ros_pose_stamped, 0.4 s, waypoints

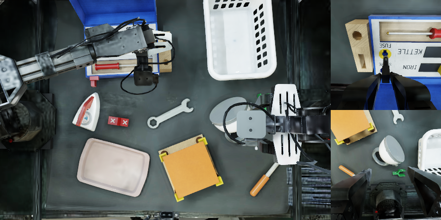R -6 -206 279, 0 25 -97, 100 1 0, 64. L 237 62 113, 26 1 -97, -5 100 -1, 13. Camera 0 -2 857, 4 1 -100, 0 -100 -1
right_pose: {position: {x: -0.0058, y: -0.2065, z: 0.2792}, orientation: {x: -0.699, y: -0.704, z: -0.088, w: 0.088}}
right_gripper: {position: 0.0638}
left_pose: {position: {x: 0.2368, y: 0.0619, z: 0.1133}, orientation: {x: -0.027, y: 0.991, z: 0.001, w: 0.129}}
left_gripper: {position: 0.0126}

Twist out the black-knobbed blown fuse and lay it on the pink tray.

right_pose: {position: {x: -0.0062, y: -0.2073, z: 0.2782}, orientation: {x: -0.698, y: -0.705, z: -0.088, w: 0.087}}
left_pose: {position: {x: 0.2118, y: 0.0669, z: 0.1233}, orientation: {x: -0.016, y: 0.996, z: 0.003, w: 0.090}}
left_gripper: {position: 0.0000}
